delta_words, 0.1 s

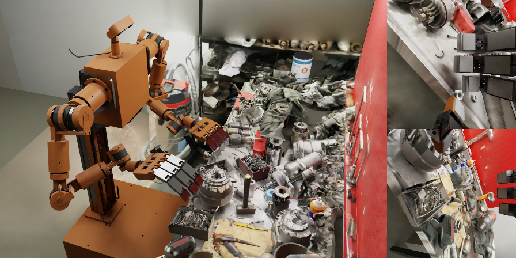R -40 1072 1202, 60 80 4, -3 -3 100, 114, tips -129 -32 146, -226 -161 109, -205 -195 105, -177 -220 91. L 97 1265 1611, 31 95 1, 94 -30 -17, 13, tips -135 66 123, -122 93 114, -85 106 114, -62 130 103. Camera 1281, 0 56 83, 100 0 0

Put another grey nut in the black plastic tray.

R right 0t500500500i501500501m501500501r500500500 L right 2 up 21 near 7 tipnear 1 tipleft 1 close 1t500500501i500500501m499501500r500501500
